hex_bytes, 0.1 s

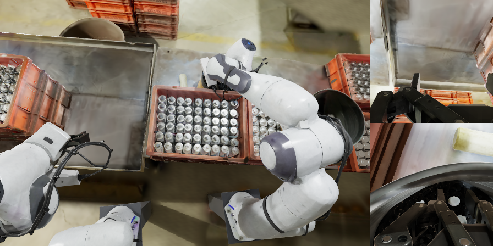R 158 935 474, -34 94 -6, -27 -4 96, 34. L -351 667 143, -6 88 48, -99 -2 -10, 88. Camera 1027, 5 96 28, 100 -5 0

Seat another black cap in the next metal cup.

8048038168037FA8059DD800800800800800800000
